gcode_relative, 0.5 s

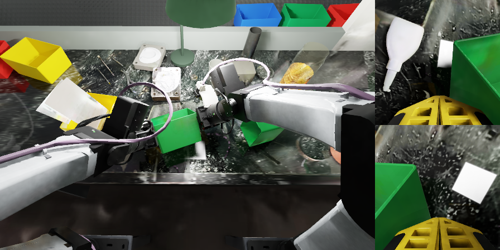R 369 -34 49, 28 47 -84, 46 -83 -31, 0. L 307 126 57, 54 -12 -83, 15 -96 24, 0. Camera 59 -1 553, 50 1 -87, 1 -100 0

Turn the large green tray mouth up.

T1 G91 G1 X0.5 Y11.2 Z-7.2 A6.4 B-14.7 C4.7 S0.0
T2 G91 G1 X-10.7 Y4.6 Z-7.5 A6.8 B-14.1 C4.1 S0.0
